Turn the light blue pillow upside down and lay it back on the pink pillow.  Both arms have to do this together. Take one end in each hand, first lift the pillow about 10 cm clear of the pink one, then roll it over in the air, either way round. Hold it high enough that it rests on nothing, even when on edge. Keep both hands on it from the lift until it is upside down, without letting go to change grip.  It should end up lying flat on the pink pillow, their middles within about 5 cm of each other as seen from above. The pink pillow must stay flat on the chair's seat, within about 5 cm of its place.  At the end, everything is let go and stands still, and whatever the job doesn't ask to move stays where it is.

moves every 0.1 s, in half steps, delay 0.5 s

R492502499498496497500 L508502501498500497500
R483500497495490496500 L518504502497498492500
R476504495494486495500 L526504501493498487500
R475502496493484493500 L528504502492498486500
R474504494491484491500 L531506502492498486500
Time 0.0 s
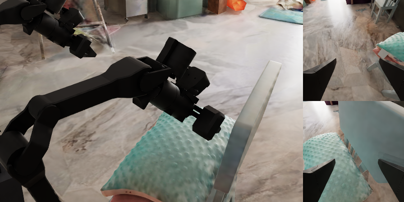C528 R531628466563564545559498420086 L454627574558567546562500421086

R476502495493486493500 L527506500493496487500
R475504496493484493500 L528508502491496487500
R475504496491484491500 L527508503491496487500
R472504495493482490500 L528510502491498487500
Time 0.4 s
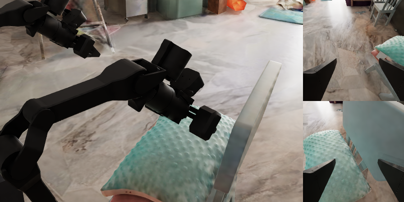C528 R528629465561564547566493425086 L458628574562565544563493422086

R474504494494484492500 L527508503492498486500
R474506494491484491500 L528510502491498487500
R474506494491484491500 L528510502491498487500
R472508495491482491500 L530510501489498485500
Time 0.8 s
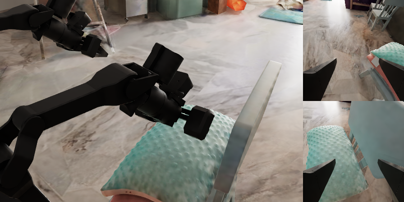C528 R523629464559563551573485433086 L464629575566561543564483425086

R476506498493484490500 L526510501491498487500
R478508496493484490500 L526510501491498487500
R476508495493482490500 L526512501491498487500
R475508493492482489500 L527512503489498485500
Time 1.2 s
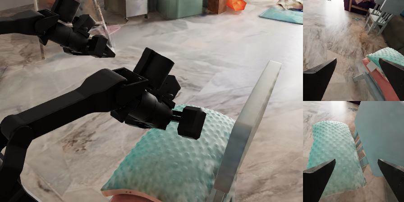C528 R518630463556563554579478443086 L469631575571558540563473427086

R478506496493484490500 L521510502491498487500
R479506498493486490500 L523510501491498487500
R478508496493484490500 L524514500488498487500
R475508496492480489500 L527516500487498485500
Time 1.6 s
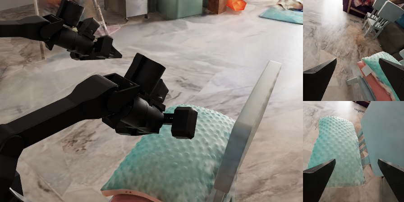C528 R513631463554562557584470454086 L475633575576553538561462430086

R482508496494486492500 L520510500489498488500
R482508496496486491500 L518512502492500489500
R479510495493484487500 L521514502489500488500
R475512496492480486500 L524520502488498487500
